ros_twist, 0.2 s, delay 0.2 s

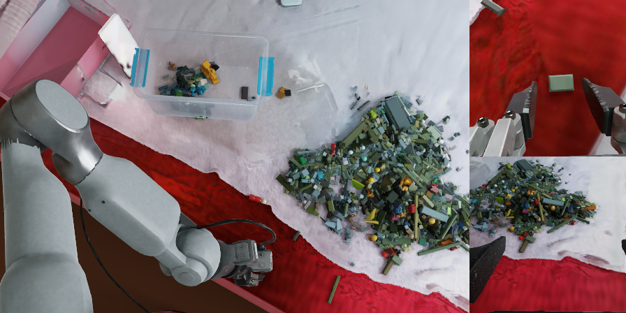R 305 -335 228, 80 20 -57, 25 -97 1, 100. L 264 34 10, 23 -35 -91, -83 -55 0, 42. Camera 125 25 1274, 25 14 -96, 48 -88 0

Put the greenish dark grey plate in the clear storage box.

right_twist: {linear: {x: 0.000, y: 0.000, z: 0.000}, angular: {x: 0.00, y: 0.00, z: 0.00}}
right_gripper: {position: 0.100}
left_twist: {linear: {x: 0.001, y: 0.000, z: -0.014}, angular: {x: 0.00, y: 0.00, z: 0.00}}
left_gripper: {position: 0.043}
